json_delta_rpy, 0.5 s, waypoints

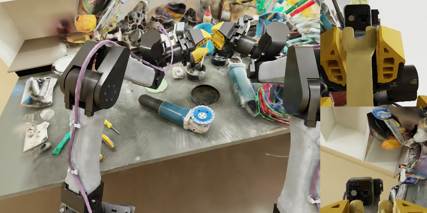R 546 -66 261, 42 89 17, 36 0 -93, 30. L 492 -39 252, 37 -92 17, -38 2 92, 62. Camera -74 -5 588, 64 16 -75, 16 -98 -7

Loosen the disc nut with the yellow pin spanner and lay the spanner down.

{"right": {"position": {"x": -1.0, "y": 1.6, "z": 0.8}, "rotation": {"roll": -0.1, "pitch": 0.0, "yaw": 0.3}, "grip": 0.00}, "left": {"position": {"x": -0.1, "y": -1.1, "z": -10.3}, "rotation": {"roll": 1.4, "pitch": 1.9, "yaw": -0.6}}}
